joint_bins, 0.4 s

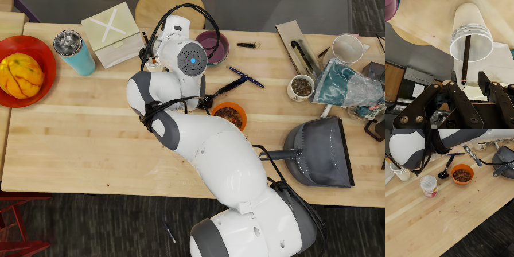R joints 5 37 15 -93 13 167 -34, 787 263 172, 52 35 -78, -58 81 -2, 38. Camera 303 148 1130, 22 0 -98, -1 -100 0

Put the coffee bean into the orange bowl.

120 156 128 194 95 27 73 108
